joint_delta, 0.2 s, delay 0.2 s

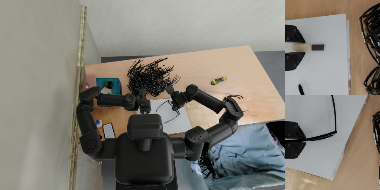R joints -63 -66 72 -116 -147 63 -76, 342 -256 83, 9 -7 -99, 44 -89 10, 7. L joints -85 29 -102 -119 163 -4 80, 325 -13 68, -1 0 -100, 0 -100 0, 20. Camera -107 -7 1219, 45 1 -89, -3 -100 -2

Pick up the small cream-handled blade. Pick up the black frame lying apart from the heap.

R501498500497506498502527 L500500500498500499500514
